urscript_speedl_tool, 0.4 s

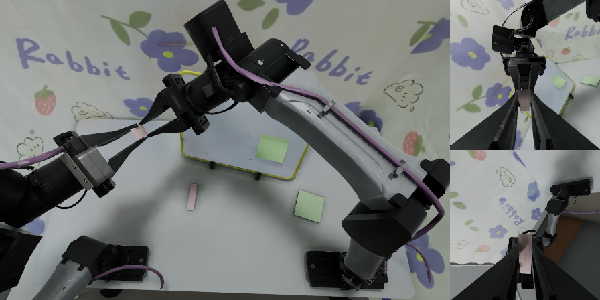R -134 362 182, -86 35 -36, 50 51 -70, 18. L -148 337 154, 78 8 62, 50 51 -70, 18. Camera 708, -1 93 36, 100 1 0

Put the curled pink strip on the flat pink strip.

speedl(in_tool([-0.001, 0.000, 0.000, 0.00, 0.00, 0.00]), a=5) # right
rq_move(126) # right
speedl(in_tool([0.002, -0.002, -0.004, 0.00, 0.00, 0.00]), a=5) # left
rq_move(220) # left
